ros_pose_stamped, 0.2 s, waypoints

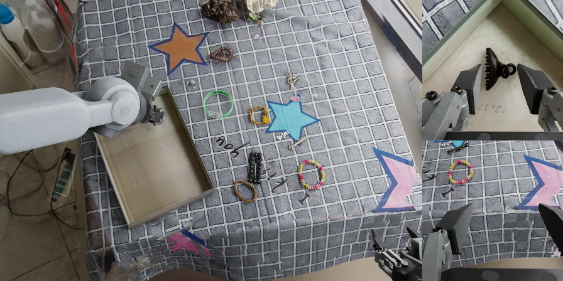R 296 -320 139, 73 19 -65, 24 -97 -2, 70. L 522 219 16, 37 -9 -92, -23 -97 0, 40. Camera 115 10 972, 35 6 -93, 16 -99 0
right_pose: {position: {x: 0.2960, y: -0.3196, z: 0.1388}, orientation: {x: -0.903, y: -0.106, z: -0.413, w: 0.059}}
right_gripper: {position: 0.0698}
left_pose: {position: {x: 0.5216, y: 0.2193, z: 0.0161}, orientation: {x: 0.975, y: -0.111, z: 0.193, w: 0.023}}
left_gripper: {position: 0.0398}

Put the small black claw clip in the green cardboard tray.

right_pose: {position: {x: 0.3202, y: -0.2602, z: 0.1326}, orientation: {x: -0.920, y: -0.100, z: -0.376, w: 0.053}}
right_gripper: {position: 0.0461}
left_pose: {position: {x: 0.5215, y: 0.2206, z: 0.0433}, orientation: {x: 0.974, y: -0.112, z: 0.193, w: 0.022}}
left_gripper: {position: 0.0430}
